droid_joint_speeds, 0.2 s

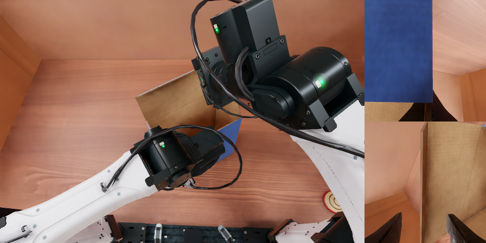R joints 37 94 119 -68 3 93, 333 -11 410, 63 40 -67, -57 -35 -74, 45. L joints -57 85 82 -85 -40 93, 229 99 257, 56 33 -76, -51 86 1, 2. Camera 49 6 752, 44 5 -90, 3 -100 -4

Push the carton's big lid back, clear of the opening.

[0.00, 0.00, 0.02, 0.00, 0.01, 0.00, 0.51, -0.12, 0.02, -0.12, 0.06, -0.29, -0.19, 1.00]
